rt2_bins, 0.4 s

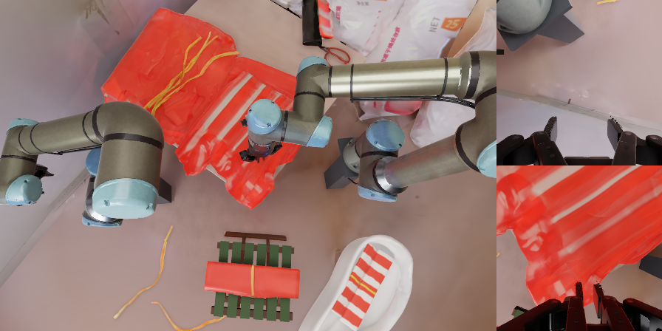R -30 -41 608, 0 0 -100, 26 -97 0, 16. L -32 700 544, 27 0 -96, -84 50 -23, 62. Camera -316 18 1514, 28 -2 -96, -9 -100 -1

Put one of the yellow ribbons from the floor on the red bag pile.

0 42 89 116 128 128 180 225 49 124 76 119 139 171 97
